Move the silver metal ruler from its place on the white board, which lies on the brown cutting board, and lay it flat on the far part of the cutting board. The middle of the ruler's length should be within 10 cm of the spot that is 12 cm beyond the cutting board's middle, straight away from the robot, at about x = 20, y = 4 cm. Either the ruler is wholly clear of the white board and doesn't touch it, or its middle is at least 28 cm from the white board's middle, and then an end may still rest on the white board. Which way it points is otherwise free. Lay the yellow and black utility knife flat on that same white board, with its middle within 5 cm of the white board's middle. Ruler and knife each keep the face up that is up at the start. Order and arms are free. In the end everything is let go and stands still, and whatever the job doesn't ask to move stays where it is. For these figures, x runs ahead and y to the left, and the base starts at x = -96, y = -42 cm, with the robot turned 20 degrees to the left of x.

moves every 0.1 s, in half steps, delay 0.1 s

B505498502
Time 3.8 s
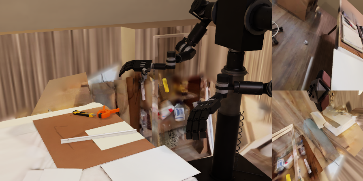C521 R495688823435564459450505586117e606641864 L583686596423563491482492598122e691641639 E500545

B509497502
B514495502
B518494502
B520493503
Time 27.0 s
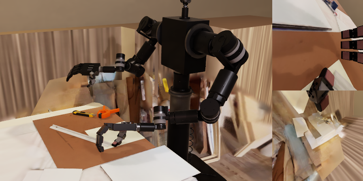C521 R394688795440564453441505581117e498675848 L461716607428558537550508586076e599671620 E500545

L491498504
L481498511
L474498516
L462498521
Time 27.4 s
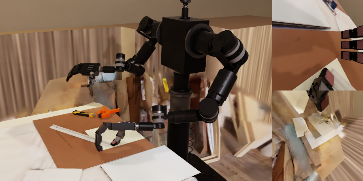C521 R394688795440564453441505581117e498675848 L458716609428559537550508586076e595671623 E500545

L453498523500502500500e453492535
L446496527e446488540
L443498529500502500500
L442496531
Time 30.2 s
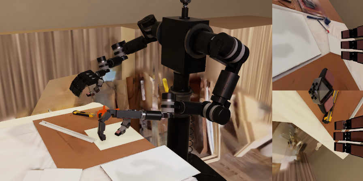C521 R401691735525566429410489458056e460651866 L469687584428558539553508584076e602675640 E500545

R501520427504452506500 L503500495
R501524445504462506500e494502399
R503526459503470504500e509508402
R503524477501480503500
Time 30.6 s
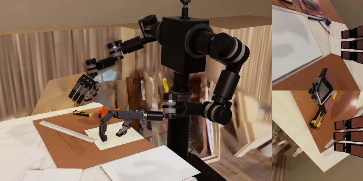C521 R402697723543569442428487432056e453647848 L470687583428558539552508585076e603675639 E500545

R499516488499488502500
R500508496
hold
hold
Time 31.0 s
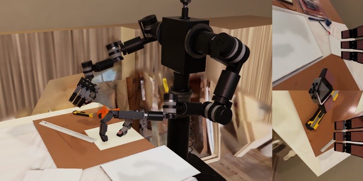C521 R402699721545569444432487428056e454646839 L471687583428558539552508585076e604675639 E500545

hold
R500514500
R498530499
R501546498
R501556498
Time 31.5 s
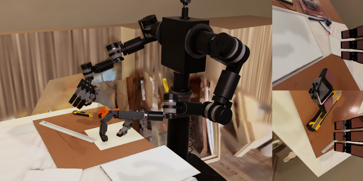C521 R401705721545569444432486428056e456646832 L471687583428558539552508585076e603675640 E500545

R501550498e526476377
R502538496e516496414
R510522489
R500520500
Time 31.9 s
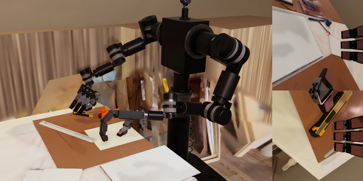C521 R402714721545569444431487428056e459646817 L471687582428558538552508585076e602677641 E500545

R495512493
R490512488
R493508492500498500467
R499504497500498500467 L502494501
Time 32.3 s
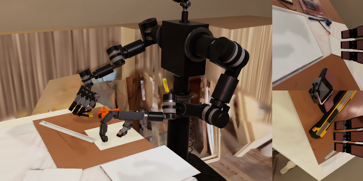C521 R401715719546569444432487428040e458649816 L471688583428558539552508585076e600680643 E500545

L502492501
L500492500e498494499
L500494500e499494497
L501494498
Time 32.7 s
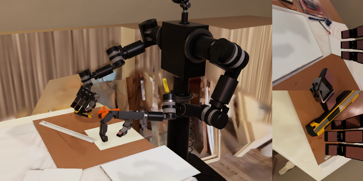C521 R400715719546569444432487428023e458650816 L471687583428558538552508585076e600682643 E500545

L500496500
R500488500
R500478500
R499454502
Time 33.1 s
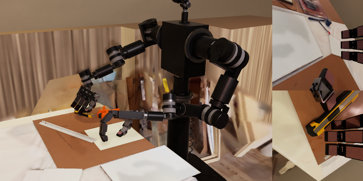C521 R401713719546569444432487428023e458650820 L470687583428558538552508585076e600680643 E500545

R499438502
R498446499e488544622 Le495502506
R494460508e490534587 L500510500e494512508
R503492508 L499514502
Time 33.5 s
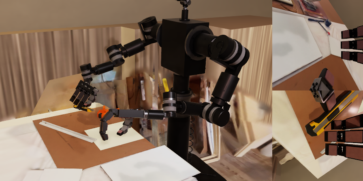C521 R400704718546569444432487428023e456650830 L471685583428558539552508585076e601678642 E500545

L500508500
hold
hold
hold
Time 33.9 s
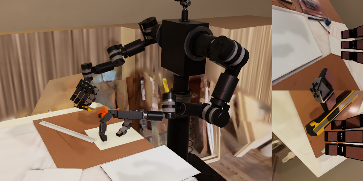C521 R400703720546569444432487428023e457652834 L470687583428558539553508585076e601679642 E500545

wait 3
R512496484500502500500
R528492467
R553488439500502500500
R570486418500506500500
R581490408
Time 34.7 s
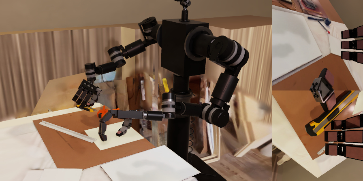C521 R409700708543569442429487431023e460655832 L469687583428558539553508585076e601679642 E500545

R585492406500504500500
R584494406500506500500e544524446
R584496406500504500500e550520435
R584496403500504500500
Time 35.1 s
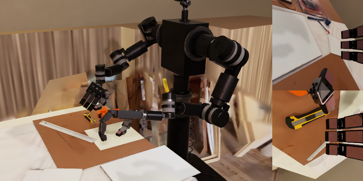C521 R424699691541569441426487434023e467659825 L469687583428558539553508585076e600679642 E500545

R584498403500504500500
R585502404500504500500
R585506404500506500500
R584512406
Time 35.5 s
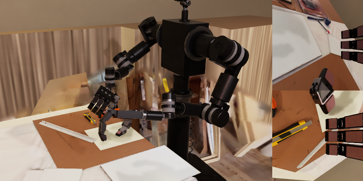C521 R443699668538570439423487437023e480658806 L469687584428558539553508585076e600679642 E500545

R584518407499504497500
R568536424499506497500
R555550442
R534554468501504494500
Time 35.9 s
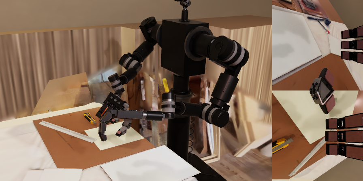C521 R457706652535570438421486440023e493653788 L469686583429558539553508585076e600681643 E500545

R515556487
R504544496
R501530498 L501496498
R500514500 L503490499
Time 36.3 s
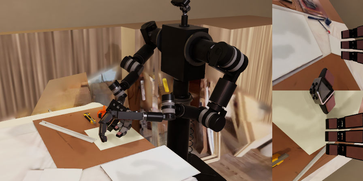C521 R459715650536570438421488440023e496654782 L470688583428558539553509585075e597686645 E500545

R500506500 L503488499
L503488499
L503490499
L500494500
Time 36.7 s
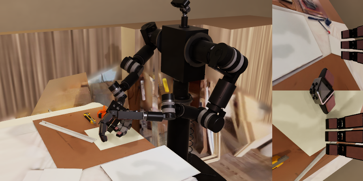C521 R459715650536570438421488440023e496655781 L470687583428558539552508585076e595687646 E500545

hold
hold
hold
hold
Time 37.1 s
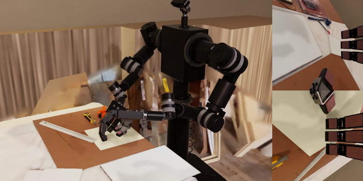C521 R459715650536570438421488440023e496658784 L470687583428558539552508585076e595687647 E500545

hold
R497482505500510500500
R492462512500520500500
R466448546499534502540
R449442571499544502540
R442452589498548508517e463540564
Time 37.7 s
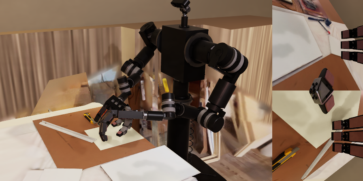C521 R452704658519569430408488463063e495668793 L470687583428558539552508585076e595687647 E500545

R437474596499548502500
R431484597501550498500
R429490597501550498500
R432498596498550499500
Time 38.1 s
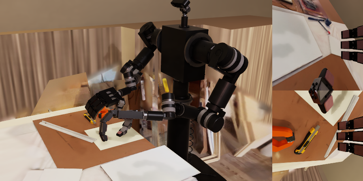C521 R436700680491570429401487499066e495674801 L470687583428558539552508585076e595687647 E500545

R433502594498548499500
R445508578500540500500
R455512563500534500500
R471514539500522500500
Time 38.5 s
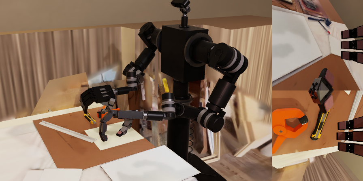C521 R424701697470569435406487530066e499675799 L470687583428558539552508585076e595687647 E500545

R483514521500514500500
R493508510502508501500e487492494
Re487496500
hold
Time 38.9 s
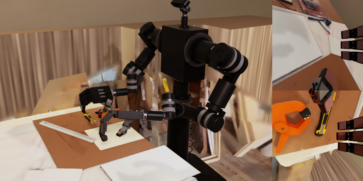C521 R422703700465570437408487536066e499673798 L470687583428558539552508585076e595687647 E500545

hold
hold
R498522504
R497542505
R498550504
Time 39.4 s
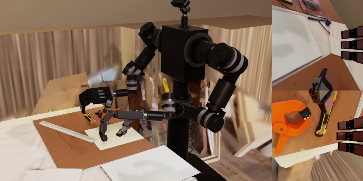C521 R421707700465569437408487536066e499673797 L470687583428558539552508585076e595687647 E500545

R499550502
R500534500
R500520500500502500500
R496510498
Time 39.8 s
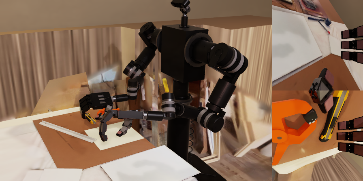C521 R421715701465569437408487537066e500672796 L470687583428558539552508585076e595687647 E500545

R492502494
R482500487
R473500482
R464498478
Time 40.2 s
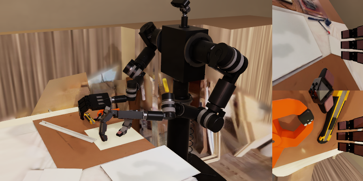C521 R418715698465569437408487537066e499668791 L470687583428558539552508585076e595687647 E500545

R462498474
R465496476
R469496478
R479504485
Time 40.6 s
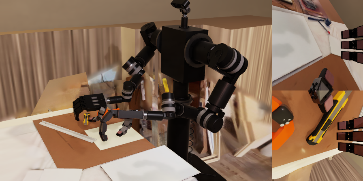C521 R410715693465570437408487537066e497663784 L470687583428558539552508585075e594689647 E500545

R487502491
R493498496 L502494501
R499502497e508510497 L501492498
R500502500e510504498 L501492498
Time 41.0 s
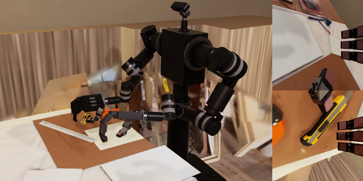C521 R408715692465569437408487537066e495665783 L470688583428558539552508585075e592692648 E500545

R502506501 L502492501
L502494501
hold
hold
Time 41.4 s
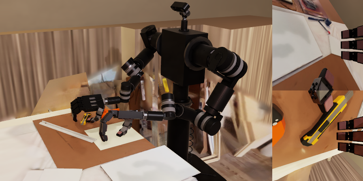C521 R409715692465569437408487537066e495665783 L470687583428558539552508585076e592692649 E500545

hold
hold
hold
Re507504499
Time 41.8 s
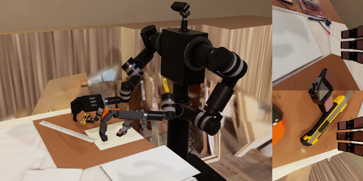C521 R409715692465569437408487537066e495665784 L470687583428558539552508585076e592692649 E500545

Re510504498
R505502512500498500493
R513502522500496500493
R508508533
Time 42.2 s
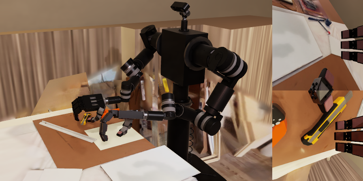C521 R410715694466569437407486535059e493669788 L471687583428558539552508585075e592692649 E500545

R503508535500496500500
R500506527e504536542
R499508520e510524525
R503508508499500497464
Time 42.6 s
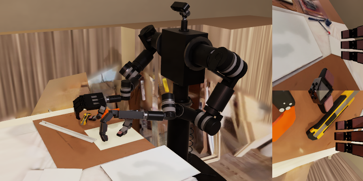C521 R410715699466569436407486534059e492676796 L471687583428558539552508585075e592692649 E500545

R502504501499498497464
hold
hold
hold
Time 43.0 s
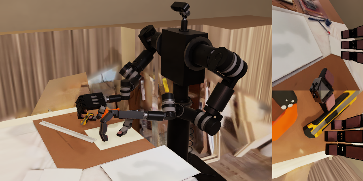C521 R410715700468569436407487533023e492677798 L471687583428558539552508585075e592692649 E500545

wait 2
R500486500
R500470500
R500472500
R500480500
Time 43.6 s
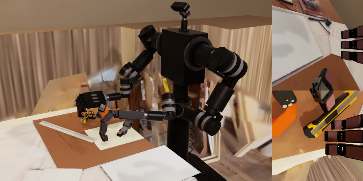C521 R411712700468570436406487533023e491677798 L471687583428558539552508585076e592692649 E500545

R500490500
hold
hold
hold
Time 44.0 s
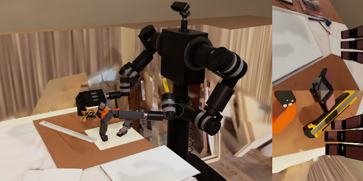C521 R411710699468569436406487533023e491677799 L471687583428558539552508585076e592692649 E500545

R506500483500494500500
R514500467500488500500
R529498452500480500500
R539498441500476500500
R545500442500476500500
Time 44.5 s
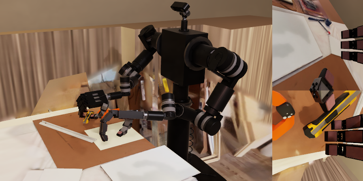C521 R416709690477569432403488520023e490676798 L470687583428558539552508585076e592692649 E500545

R549500442500474500500
R550498445500474500500
R551498447499474502500
R555500449499474502500
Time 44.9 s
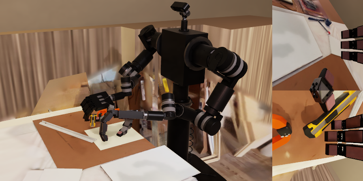C521 R426709679489569429401487503023e490676798 L470687583428558539552508585076e592692649 E500545

R556502450502474501500
R556500450500474500500
R555500452500474500500e509498491
R556502454500476500500e512498490
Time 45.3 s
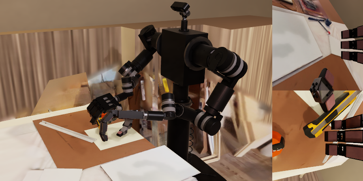C521 R438709668503570428402487483023e490675797 L470687583428558539552508585076e592692649 E500545

R559504454499476497500
R561502454500474500500
R560502456500474500500
R554508460500476500500
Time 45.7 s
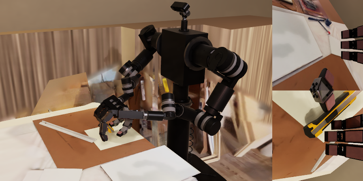C521 R453710657519569430408487462023e492674794 L470687583428558539552508585076e592692649 E500545

R549512464500478500500e530496477
R538520474502482501500
R526526484501486498500
R513524493499492497500
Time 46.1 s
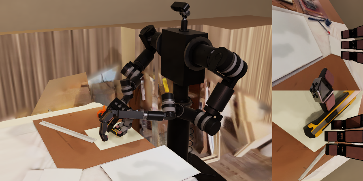C521 R460712652527570434414487450024e496672790 L470687583428558539552508585076e592692649 E500545

R505518498499496497500
R503510499
hold
hold
